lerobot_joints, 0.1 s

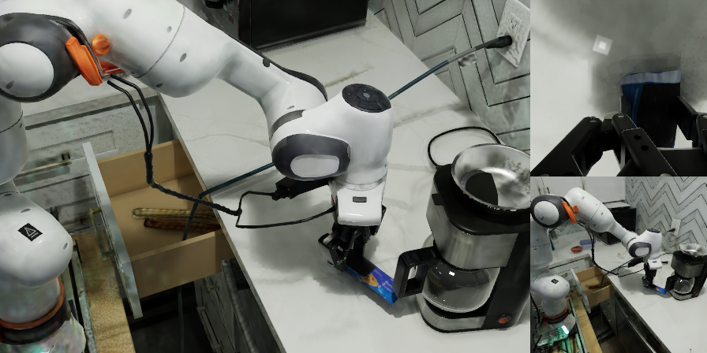R joints 33 8 -45 -126 5 134 52, 534 -120 34, 0 -3 -100, 93 36 -1, 45. Camera 149 -748 940, 24 67 -70, 94 -34 0
{"j1.pos": 32.7, "j2.pos": 7.7, "j3.pos": -45.5, "j4.pos": -126.4, "j5.pos": 5.4, "j6.pos": 133.6, "j7.pos": 52.1, "grip.pos": 51}

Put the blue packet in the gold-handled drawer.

{"j1.pos": 36.2, "j2.pos": -7.4, "j3.pos": -42.9, "j4.pos": -131.8, "j5.pos": -6.4, "j6.pos": 127.6, "j7.pos": 63.1, "grip.pos": 6}
